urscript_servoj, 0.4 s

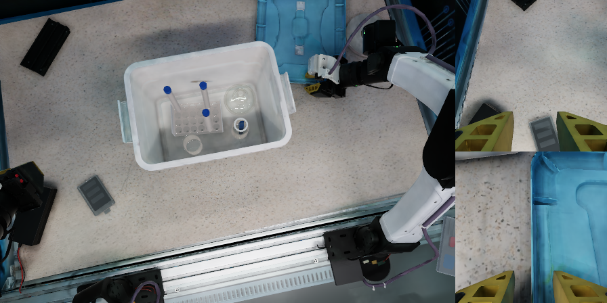R joints -10 122 76 -33 -44 -83, 423 -263 23, 25 67 -70, 96 -26 10, 25. L joints 17 61 59 -47 7 7, 290 373 230, 66 8 -75, 13 -99 1, 30. Camera 172 13 761, 15 -3 -99, -20 -98 0
servoj([-0.1770, 2.1324, 1.3234, -0.5807, -0.7708, -1.4521]) # right
rq_move(186) # right
servoj([0.2944, 1.0625, 1.0314, -0.8196, 0.1206, 0.1145]) # left
rq_move(174) # left

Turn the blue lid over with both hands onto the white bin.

servoj([-0.1768, 2.1340, 1.3228, -0.5684, -0.7576, -1.4429]) # right
rq_move(187) # right
rq_move(173) # left
